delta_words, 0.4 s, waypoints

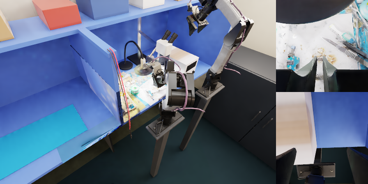R 395 406 1018, -30 86 40, 81 1 59, 87. L 116 655 753, -44 57 70, 80 -11 59, 9. Camera 713, 0 70 72, 100 0 0

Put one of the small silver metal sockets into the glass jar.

R tipaway 0 L left 129 up 43 near 69 tipnear 7 cw 1 tipleft 5 close 9
